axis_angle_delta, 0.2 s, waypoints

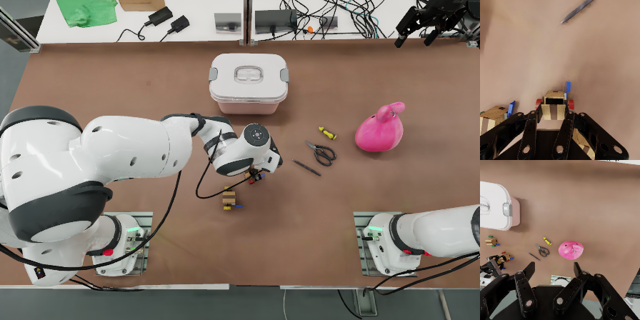R 511 -461 428, -13 2 -99, 10 -99 -3, 84. L 244 4 56, 1 1 -100, -93 -35 -2, 44. Camera -8 36 932, 32 1 -95, -1 -100 -1

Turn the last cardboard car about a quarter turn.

right gripper: 8.4
left position: -0.3 3.9 -0.5; rotation: -0.02 0.04 -1.00 20.4; gripper: 0.4
